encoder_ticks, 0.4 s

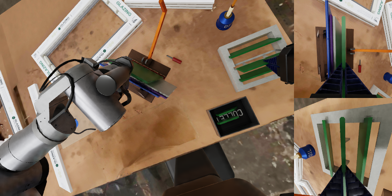R joints 72 -97 -37 -125 -54 19 48, 293 -441 79, 50 -3 -86, -86 7 -50, 7. L joints -91 47 -68 -103 68 81 -30, 461 33 191, 45 -7 -89, 55 -76 34, 7. Camera 258 -78 692, 16 17 -97, -39 -89 -22
2862,948,1624,625,1438,2269,2597,7,1008,2584,1278,878,2820,2966,1711,7

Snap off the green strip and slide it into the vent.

2862,948,1624,625,1438,2269,2597,0,1037,2622,1278,818,2787,2936,1681,0
